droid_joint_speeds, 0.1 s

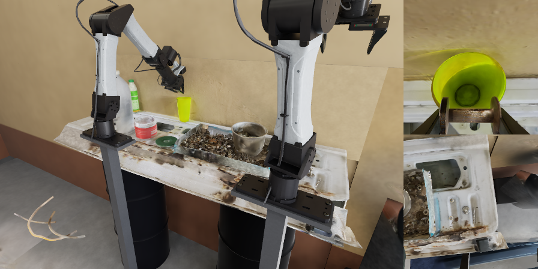R joints -14 76 98 -84 -6 -11, 270 -358 411, 49 -1 -87, -2 -100 0, 98. L joints 3 102 59 -3 -1 -1, 465 339 182, 70 6 -71, 8 -100 0, 38. Camera -448 -387 440, 77 50 -40, 54 -84 0

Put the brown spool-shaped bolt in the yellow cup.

[0.00, 0.00, 0.00, 0.00, 0.00, 0.00, 0.00, 0.03, 0.22, 0.16, 0.07, 0.02, 0.02, 0.72]
